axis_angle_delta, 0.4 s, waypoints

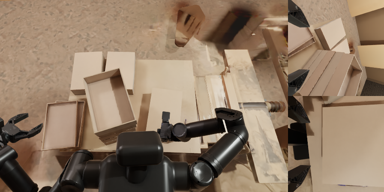R 226 -133 130, 0 0 -100, -12 -99 0, 103. L 264 550 427, 71 -41 -57, -49 -87 2, 103. Camera 1 -33 1341, 40 2 -91, 2 -100 -1

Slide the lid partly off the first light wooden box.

right position: 0.1 -0.1 -1.8; rotation: -0.42 -0.89 -0.21 0.1
